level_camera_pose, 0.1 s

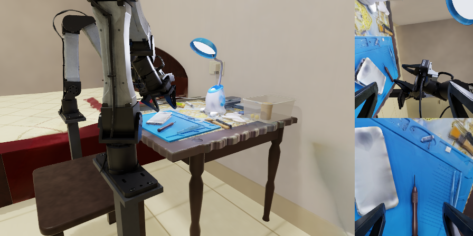R -44 169 760, 39 87 29, 86 -24 -45, 71. L -111 92 970, 74 9 -67, -2 -99 -15, 86. Camera 241, 0 27 96, 100 0 0
R489542440539587529586476455071 L472523492574509433498401485086

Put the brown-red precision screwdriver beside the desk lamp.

R490543437544585528584472453071
